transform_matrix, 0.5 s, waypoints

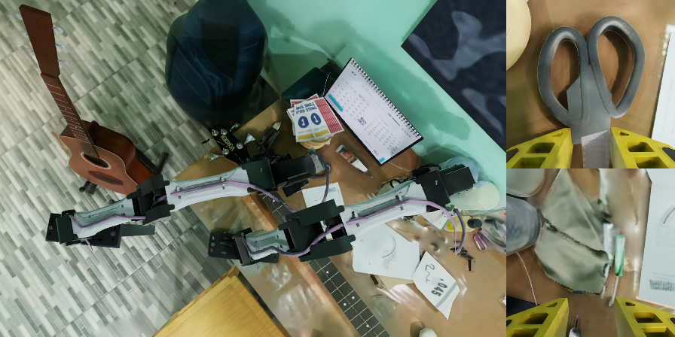R 166 -634 114, -2 -24 -97, -87 48 -10, 32. L 224 -369 20, 23 -48 -85, -85 -52 6, 25. Camera 53 -250 1044, 17 2 -99, 10 -99 0
right matrix: -0.491 -0.871 -0.017 0.166 -0.844 0.480 -0.237 -0.634 0.215 -0.102 -0.971 0.114; gripper: 0.032
left matrix: 0.464 -0.855 0.232 0.224 -0.712 -0.516 -0.477 -0.369 0.528 0.056 -0.848 0.020; gripper: 0.025

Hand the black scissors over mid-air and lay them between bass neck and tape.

right matrix: -0.490 -0.871 -0.017 0.165 -0.845 0.480 -0.237 -0.634 0.215 -0.102 -0.971 0.113
left gripper: 0.000
